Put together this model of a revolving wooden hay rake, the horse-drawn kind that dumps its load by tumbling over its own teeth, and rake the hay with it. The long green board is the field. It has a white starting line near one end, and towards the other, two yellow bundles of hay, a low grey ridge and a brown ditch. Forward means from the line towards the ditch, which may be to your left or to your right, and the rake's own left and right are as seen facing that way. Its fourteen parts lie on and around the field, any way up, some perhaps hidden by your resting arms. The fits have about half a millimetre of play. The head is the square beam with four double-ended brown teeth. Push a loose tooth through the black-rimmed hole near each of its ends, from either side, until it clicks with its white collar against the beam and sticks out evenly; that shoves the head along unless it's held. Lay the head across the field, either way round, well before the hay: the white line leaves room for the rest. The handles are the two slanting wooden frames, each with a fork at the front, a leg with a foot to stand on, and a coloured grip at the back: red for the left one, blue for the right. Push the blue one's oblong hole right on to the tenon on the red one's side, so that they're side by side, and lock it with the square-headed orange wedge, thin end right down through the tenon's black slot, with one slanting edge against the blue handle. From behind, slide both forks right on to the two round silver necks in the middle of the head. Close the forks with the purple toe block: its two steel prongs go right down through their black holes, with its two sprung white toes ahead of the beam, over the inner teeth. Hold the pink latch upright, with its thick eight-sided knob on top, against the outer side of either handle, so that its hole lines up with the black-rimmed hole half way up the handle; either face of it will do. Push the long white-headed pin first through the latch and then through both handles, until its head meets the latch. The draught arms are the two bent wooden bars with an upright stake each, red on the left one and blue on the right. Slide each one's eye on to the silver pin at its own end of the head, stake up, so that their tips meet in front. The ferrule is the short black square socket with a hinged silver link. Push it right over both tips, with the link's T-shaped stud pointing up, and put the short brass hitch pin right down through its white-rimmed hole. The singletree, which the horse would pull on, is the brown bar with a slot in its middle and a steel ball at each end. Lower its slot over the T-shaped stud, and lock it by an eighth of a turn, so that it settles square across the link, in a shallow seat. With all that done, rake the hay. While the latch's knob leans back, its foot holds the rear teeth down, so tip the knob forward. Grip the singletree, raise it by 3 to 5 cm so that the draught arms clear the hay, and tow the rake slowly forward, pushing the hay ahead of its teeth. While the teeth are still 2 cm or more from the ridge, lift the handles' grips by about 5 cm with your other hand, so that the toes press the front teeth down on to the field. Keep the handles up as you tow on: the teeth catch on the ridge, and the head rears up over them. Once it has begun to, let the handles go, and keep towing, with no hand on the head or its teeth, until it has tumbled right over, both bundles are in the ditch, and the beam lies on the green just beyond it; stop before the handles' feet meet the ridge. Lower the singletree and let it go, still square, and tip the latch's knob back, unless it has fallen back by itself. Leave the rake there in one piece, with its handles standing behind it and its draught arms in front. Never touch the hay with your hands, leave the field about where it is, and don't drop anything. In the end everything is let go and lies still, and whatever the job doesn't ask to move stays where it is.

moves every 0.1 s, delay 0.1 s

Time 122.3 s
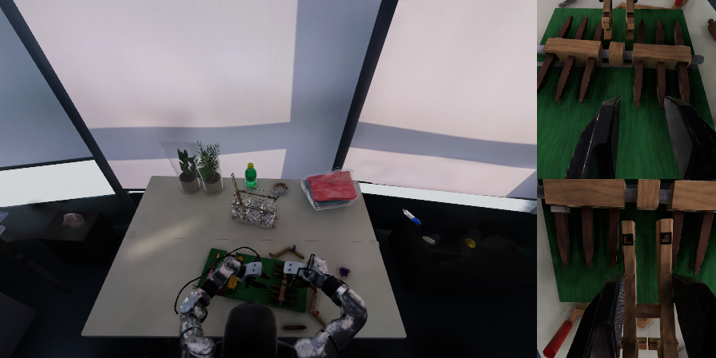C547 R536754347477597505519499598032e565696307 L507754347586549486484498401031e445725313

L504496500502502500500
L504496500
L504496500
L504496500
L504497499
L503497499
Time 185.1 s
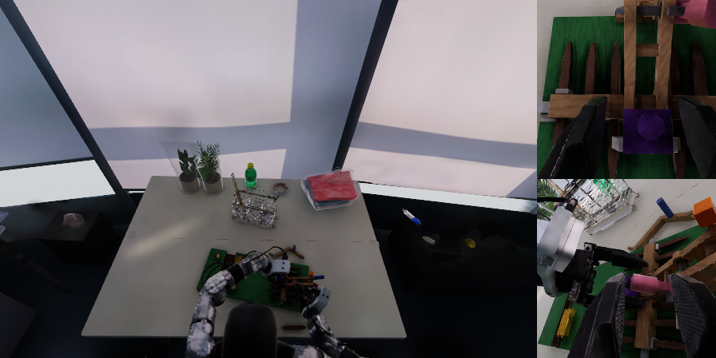C547 R535738342479533592580560497031e575710267 L523755351568573491485502401051e461709323

R501497532497495485500 L481471498507496501500
R502499532496495484500 L477472498508495501500
R503499530496496485500e497504527 L475474499508495502500
R505503529495496485500e495505526 L475476496509495502500
R506503532495495485500 L473477496511494503500
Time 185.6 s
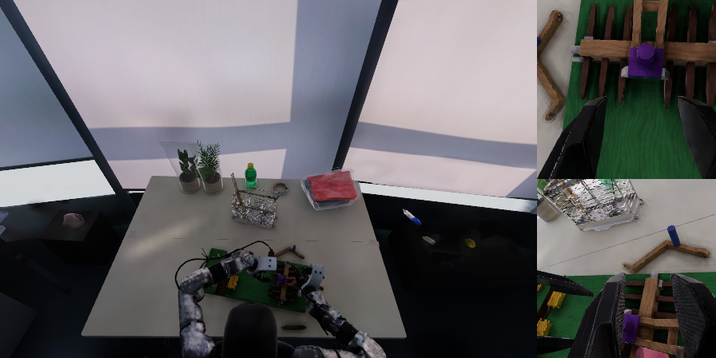C547 R533735356478539590591541505031e575710281 L509747353564577505493512401051e446702322

R508500531496496485500 L474479496510494502500
R509509531492496485500 L489484496507498500500
R508513535490495484500 L501488498504500498500
R508512528491497488500 L505491501502500498500
R509520524490498488500e484505528 L504491502
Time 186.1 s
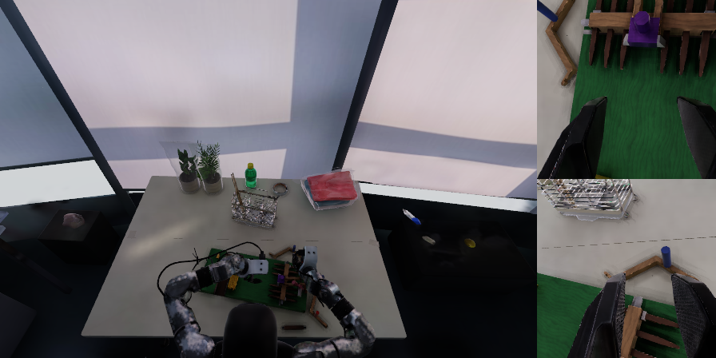C547 R534737370478550584597522511031e571710295 L501743351559579515497521402051e438699319

R508520524491498488500e482506527 L504492502
R505516528492498489500 L504492502502500497500
R510508520495500491500 L503493502
R508510514496501493500 L502496501
R505507513497500494500 L501498501
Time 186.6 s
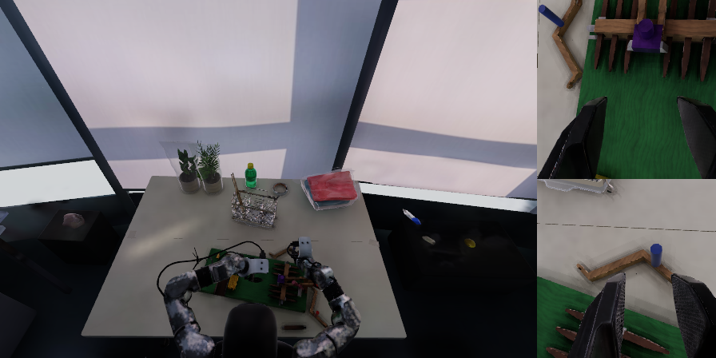C547 R535746378483564575599510514031e564711305 L501741351561578517498522403051e438698319

R501505515497500495500
R503503513498500495500
R503501511498500496500
R502499511499500497500
R501498511500500497500
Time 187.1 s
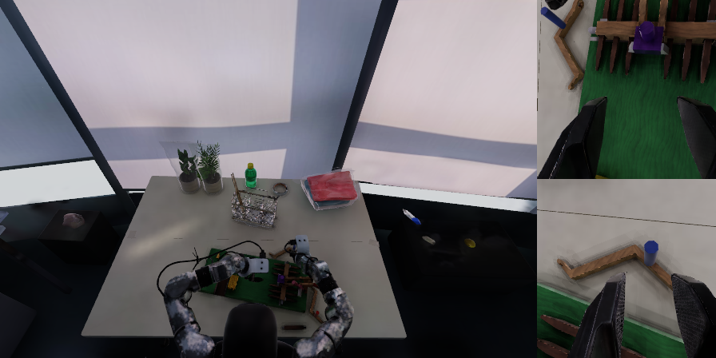C547 R535751381487570570599504515031e560711310 L502741352561577517498523403051e438698319

R501498511500500497500
R501497511500500497500
R501494509
R502492507
R501490506
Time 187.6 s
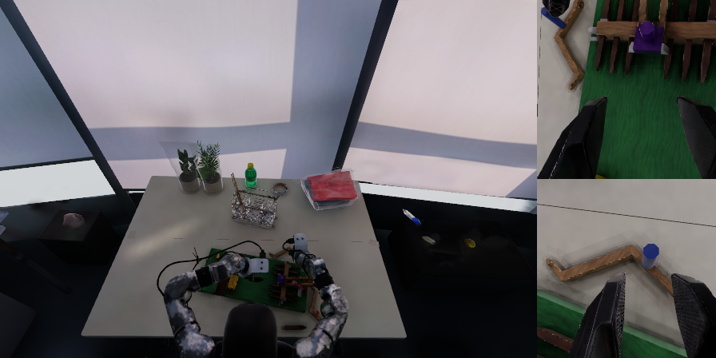C547 R535754383489573568599501516031e556711313 L502740352561577517498523403051e438698319

R501489506
R500489506
R500489506
R501491505
R501494503
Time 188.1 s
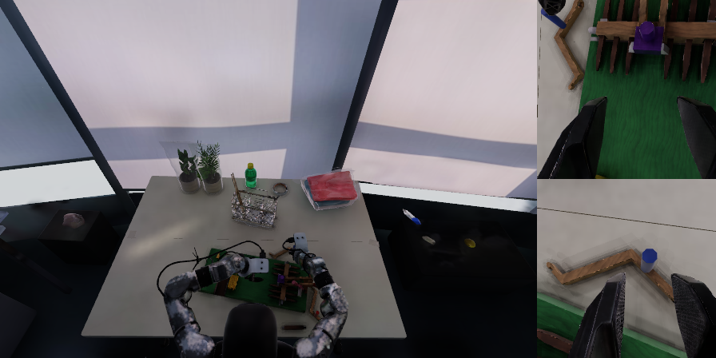C547 R535753384489572569599500516031e556710313 L502740352561577517498523403051e438698319

R500497502
hold
hold
hold
hold
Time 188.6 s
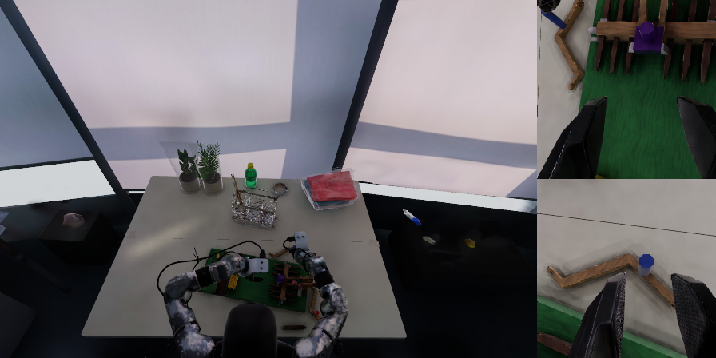C547 R535752384489571569599500515031e556710313 L502740352561577517498523403051e437699318

R498511507 L496499496504499494500
R497523515 L491499493508497488500
R499526518 L489498489511497484500
R504522517 L492495487512498482500
R506512510 L493493487513498482500
R505507504 L492493488514498482500
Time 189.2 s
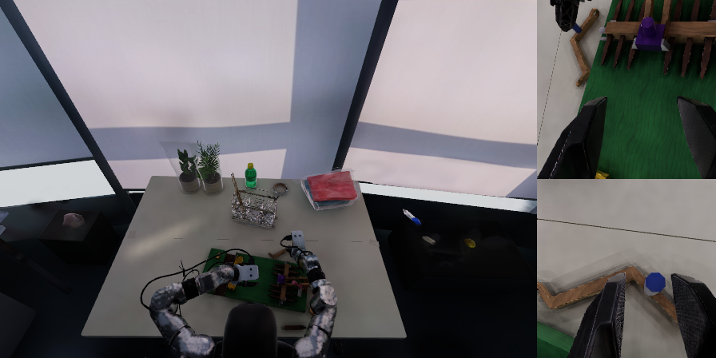C547 R533759390487571569599502516031e549711317 L496741349572563529510532406051e427703310

R505502500500500498468 L493493487515498482500
R502502500500500498468 L492493487515498482500
R502502499500500499481 L491493486514498482500
R502502499500500499489 L490493486514498482500
R500502499500499499489 L494494490509499488500
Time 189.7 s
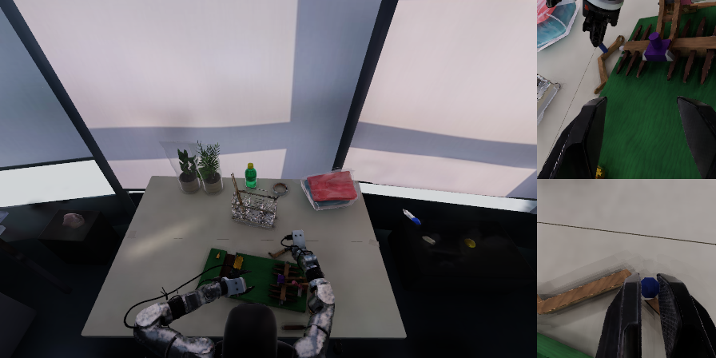C547 R534760391489571570599501515012e547711318 L491739344583535544526545415051e419707298

R501502499500500499489 L498496494505500494500
R497487500500497500490 L500499497
R493472500501495502490 L499503497
R492471500501495502490 L499504496
R480473498501490503490 L500504496
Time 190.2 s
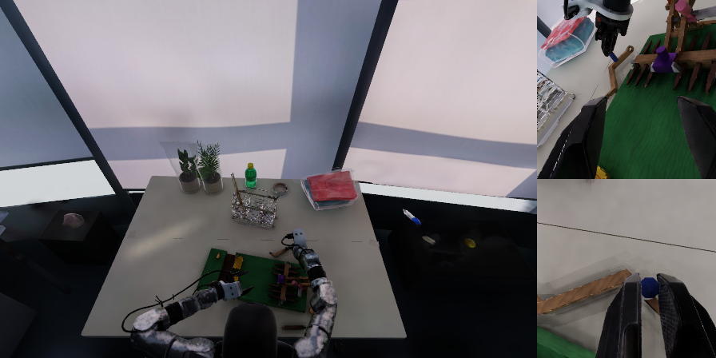C547 R535755391488571570598499518012e549709318 L490737344585525547531549418051e418709295

R472478495501485504490 L500504497
R468484490501481503490 L500503497
R467491486501480502490 L500502498
R476495490500486501490
R481499490500489500490
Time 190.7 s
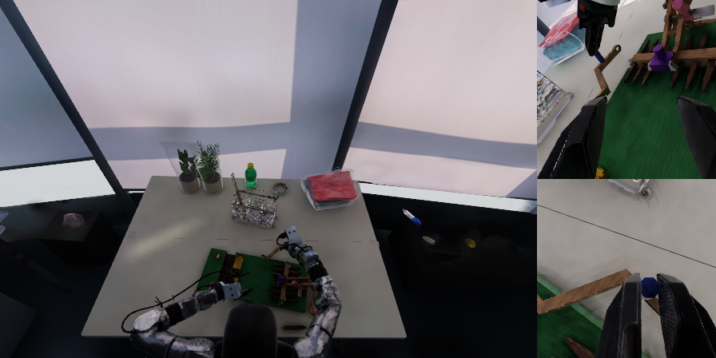C547 R523749388470569566592503539012e551706317 L490738343585525547531548418051e418709295

R484502490500490499490
R481500489501488500490
R488501492500492500490
R493502493500495500490
R494502493500497501490
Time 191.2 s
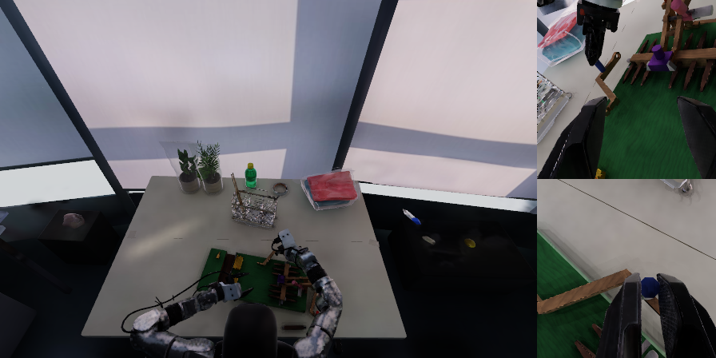C547 R517750383462570561585502552012e552707317 L490738343585525546531548418051e418709295

R495502493
R495501494501498501490
R495501494
R495500494501498501490
R496500495
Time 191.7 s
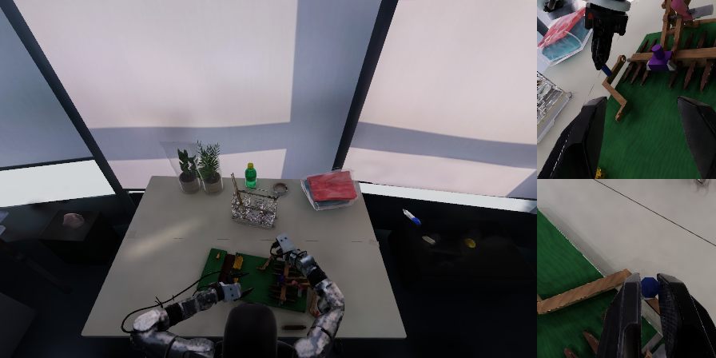C547 R516752380460570559583501555012e554708315 L490738343585526547531548418051e418709295

R497497498
R497497500
R498497501
R498497501
R498497501
R498497501
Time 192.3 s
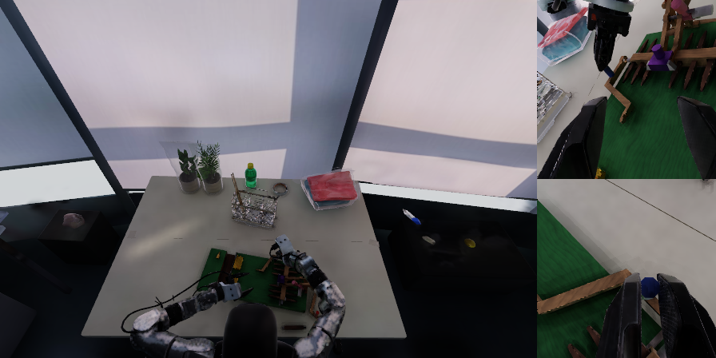C547 R515752379460570559583500556012e554708315 L490738343585526547531548418051e418709295

hold
hold
hold
hold
R500501498
R500501496
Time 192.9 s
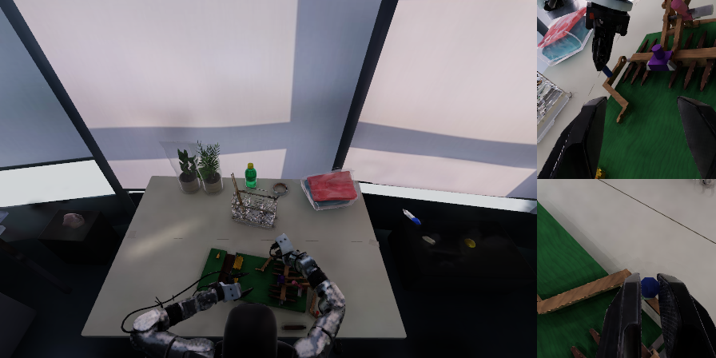C547 R515752379459570559583501556012e554708315 L490738343585526547531548418051e418709295

R500500496
R500499498
R500499497
R500500495
R500500495
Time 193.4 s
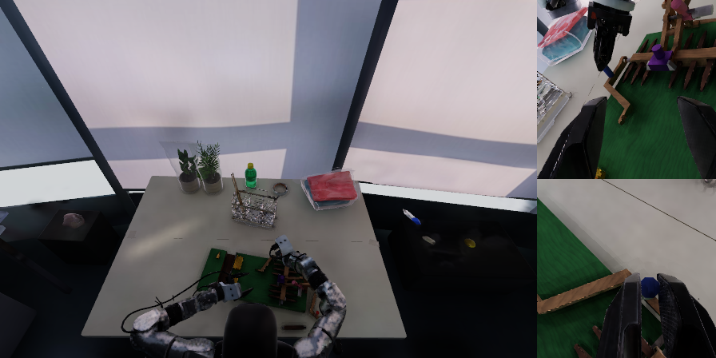C547 R515752378459569559583501556012e555709314 L490738343585526547531548418051e418709295

R500500497
R501502499
R501504499
R501503497
R501502496
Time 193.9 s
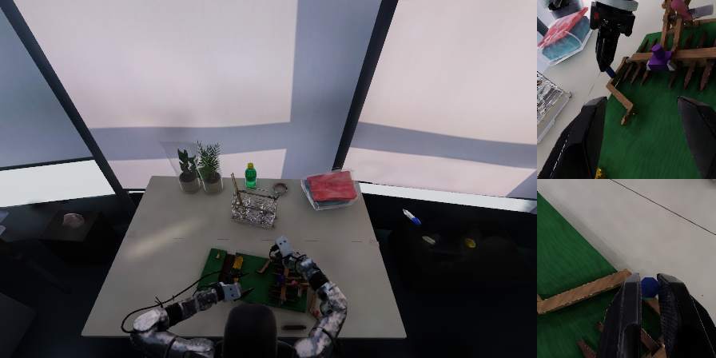C547 R515752377459569559583502556012e556709314 L490738343585526547531548418051e418709295

R500501493
R499500492
R499500493
R500501496
hold
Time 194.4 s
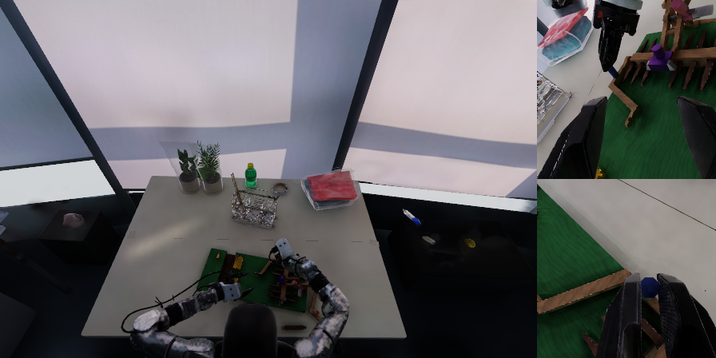C547 R514752375459569560583501556012e557709313 L490738343585526547531548418051e418709295

hold
hold
R500501496
R500500493
R499500494
R499500496
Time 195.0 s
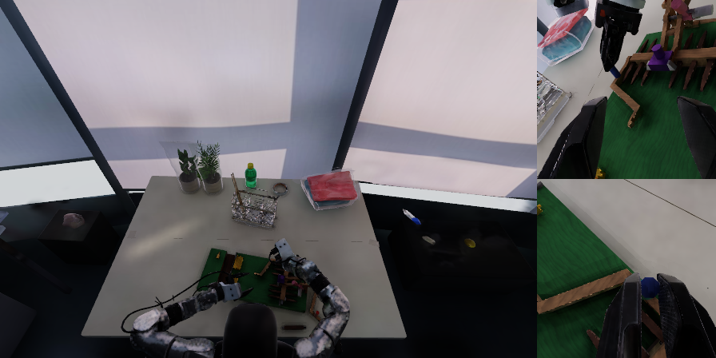C547 R514752374459569559583501556012e557710312 L490738343585526547531548418051e418709295

hold
hold
hold
hold
R500501500499500500514
R500501500499500500514
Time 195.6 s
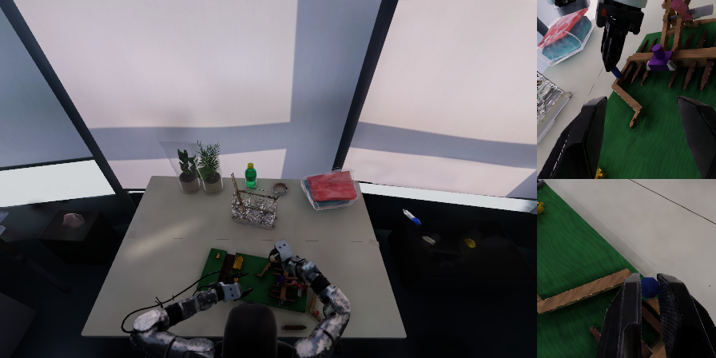C547 R514752374459569559583501556012e558710312 L490738343585526547531548418051e418709295

R501501500500500500512
hold
hold
hold
hold
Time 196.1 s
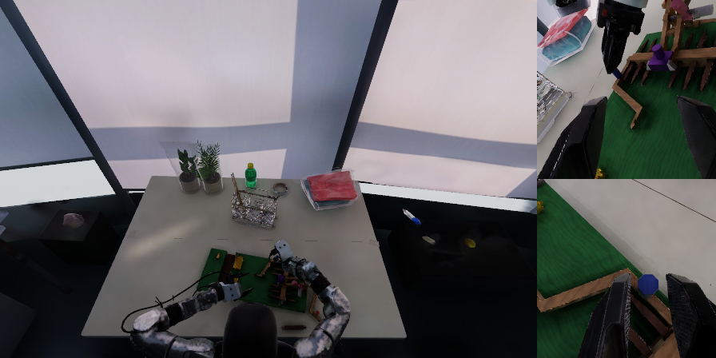C547 R514752373459570559583501556024e558709312 L490738343585526547531548418051e418709295

R502494497
R504488494
R507478488500500500506
R508473484499500500506
R504479488
R499489493
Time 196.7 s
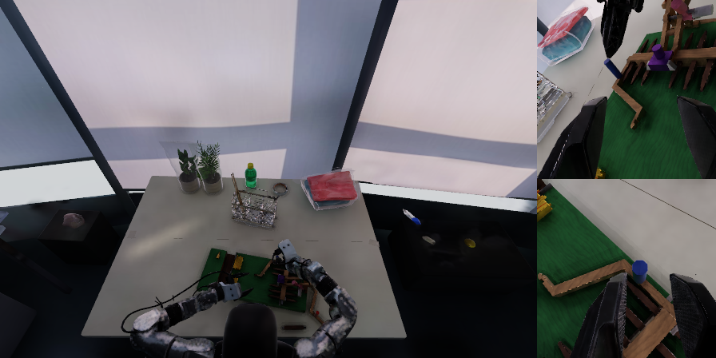C547 R518745370460570560583500555029e562706309 L490738343585526547531548418051e418709295

R497496498
R499498500
R500498501
R500498501
hold
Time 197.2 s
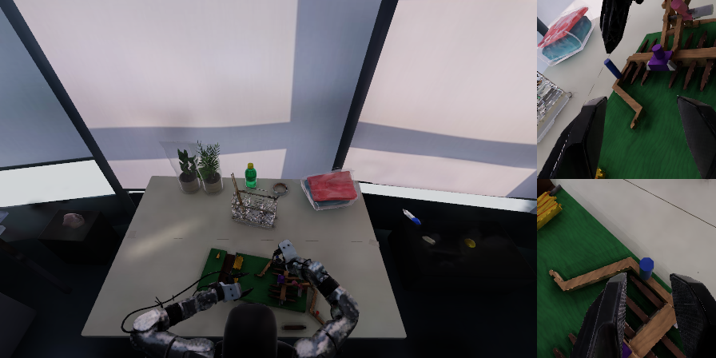C547 R517744369459570559583501556030e562706309 L490738343585526547531548418051e418709295

hold
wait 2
Re496515500
Re490528500
Re484537500
R507496503e480534500
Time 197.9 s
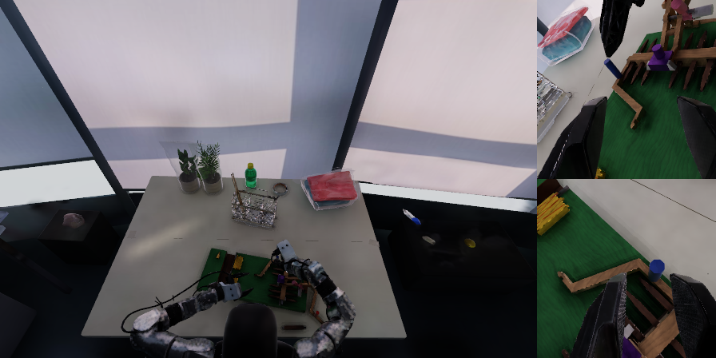C547 R515744368457570558582504557030e560711309 L490738343585526547531548418051e418709295

R507499501e479531500
R508505499499503499500
R508507499498504500500
R503507497497503501500
R499506496497501502500
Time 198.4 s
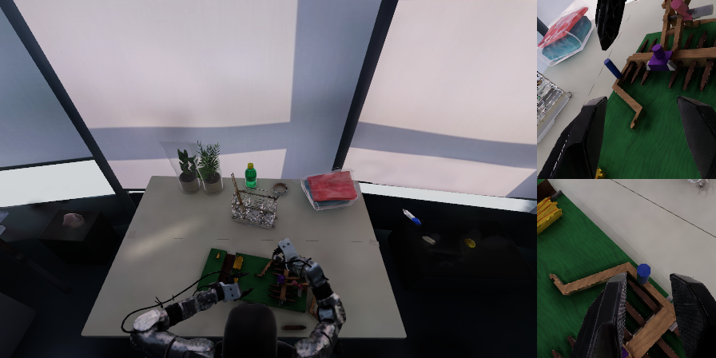C547 R517742370459569560583500556030e555718310 L490738343585526547531548418051e418709295

R499504497
R500502499
hold
hold
hold
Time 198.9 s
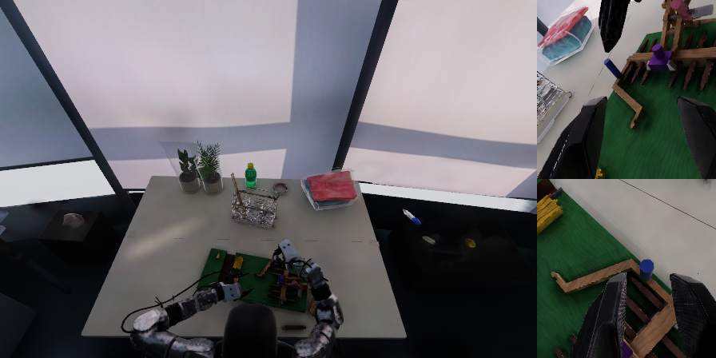C547 R517743369459569559583502556030e555720309 L490738343585526547531548418051e418709295

hold
R507496488497495499500
R515491475495490498500
R518489470494488497500
R513490466492487498500
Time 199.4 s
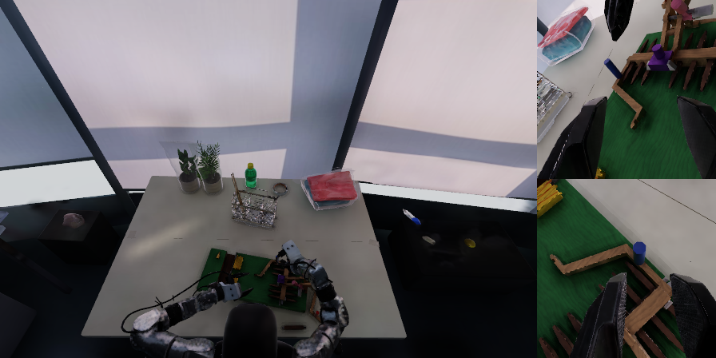C547 R522741365458572555580501560030e559717307 L490738343585526547531548418051e418709295

R513492464492488498500e526474483
R515492461491488498500e527471478
R514497460491490498505
R513502460492492498505
R515505462493494497500
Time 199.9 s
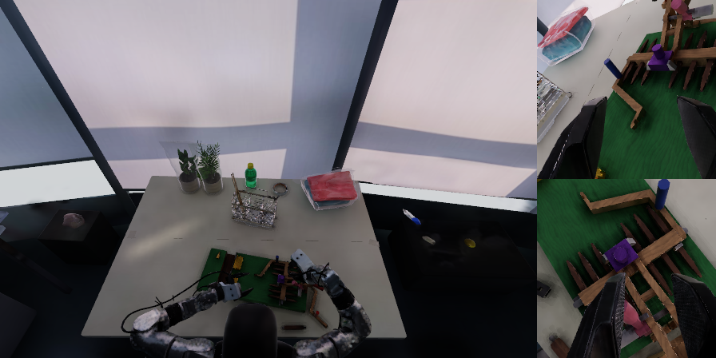C547 R530739349455580540570504571033e570706299 L490738343585526547531548418051e418709295

R518508468495497496500
R518512472496499496500e512482469
R520517474497500496500e510482468
R520516476498500496500
R519516478499500497500
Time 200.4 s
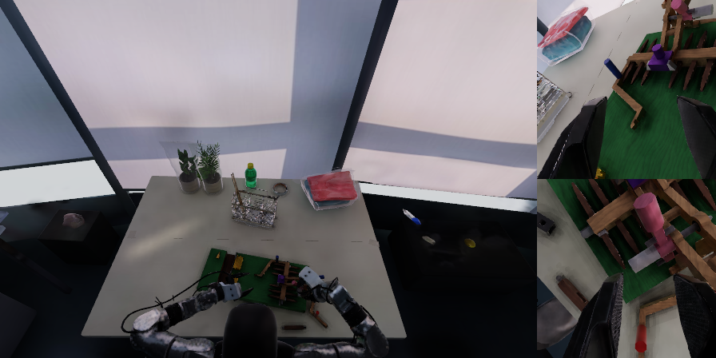C547 R540746333461587529569506572034e575700285 L490738343585526547531548418051e418709295

R521511483501501496500
R515505492503501496500
R513500497504500497500
R513501496503500496500
R516503493502500496500
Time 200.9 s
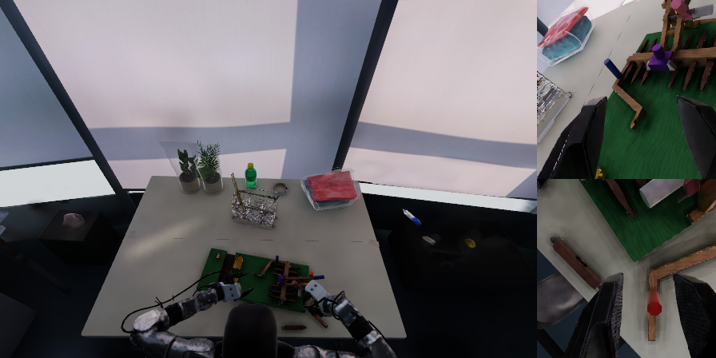C547 R546752324466590526570506571034e576696276 L490738343585526547531548418051e418709295

R512500497503500496500
R511500498502500497500
R510501498
R510503496500501498500
R509502496
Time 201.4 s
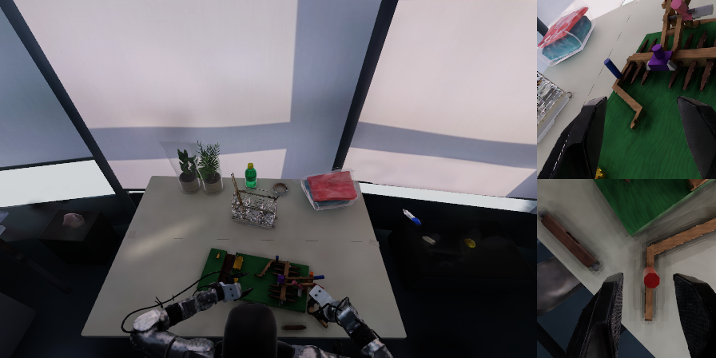C547 R551753321469591527570503571034e576696271 L490738343585526547531548418051e418709295

R508502496500501497500
R508503496
R506502498
R506502498
R504501500
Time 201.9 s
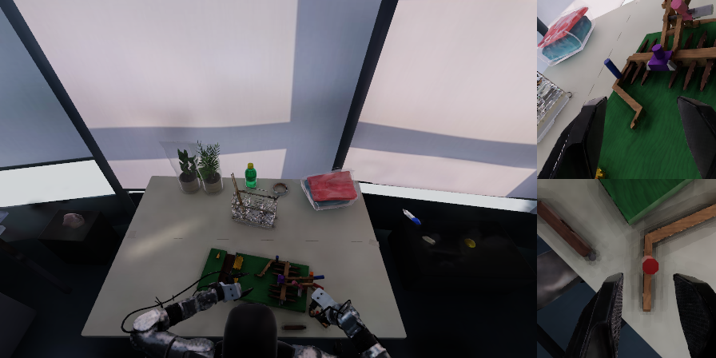C547 R553754319471592527570501571034e576697269 L490738343585526547531548418051e418709295

R503501499
R503501499
R503501499
R502501500
hold
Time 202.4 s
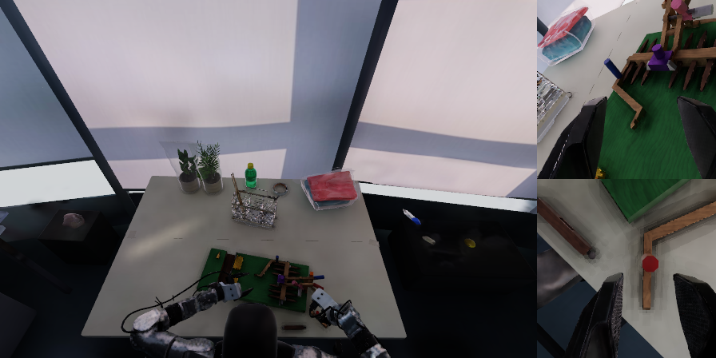C547 R553754319471592527570501571034e576697268 L490738343585526547531548418051e418709295

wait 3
Re500514499
Re499529498
R502501499
R503502496498500498500
hold
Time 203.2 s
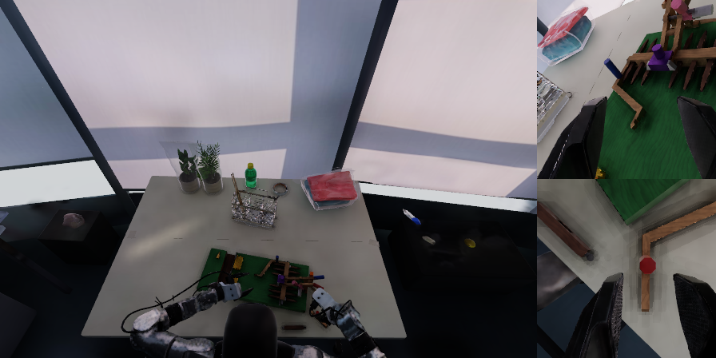C547 R554754319472592527571501571034e576703268 L490738343585526547531548418051e418709295

R497499502
R497498503
R500499502
hold
hold
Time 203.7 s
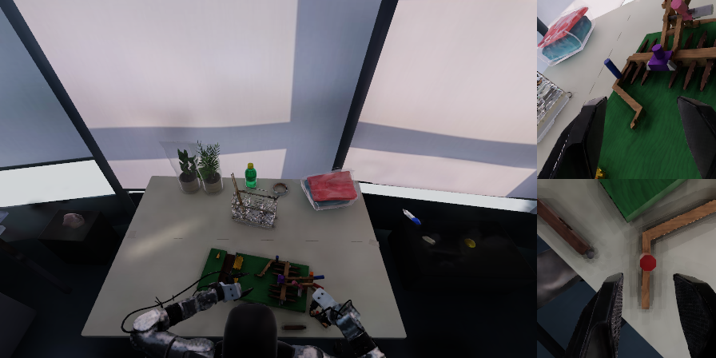C547 R553754319472592527570501571034e576704268 L490738343585526547531548418051e418709295

hold
hold
hold
R498513503499500499500
R496526507499501498500
R496531507
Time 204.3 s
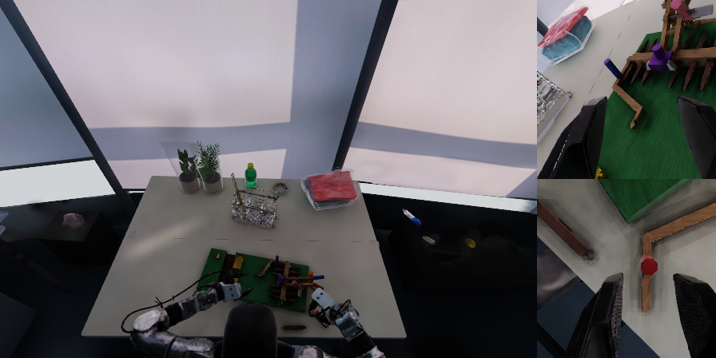C547 R553756320472592527570501571034e576705269 L490738343585526547531548418051e418709295

R496531502497501499500
R498519499
R500510499
R501503499500500500465
R501500501501500500465
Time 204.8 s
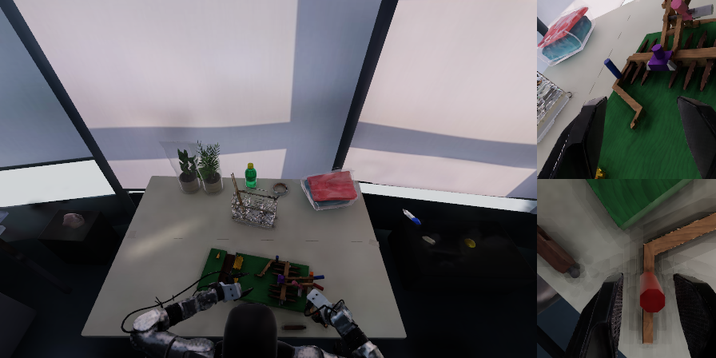C547 R551765322473593525571502571028e575709272 L490738343585526547531548418051e418709295

R500500501501500500478
R501500500500501500489
R501500500500501500489
R500500500500501500489
R503484489
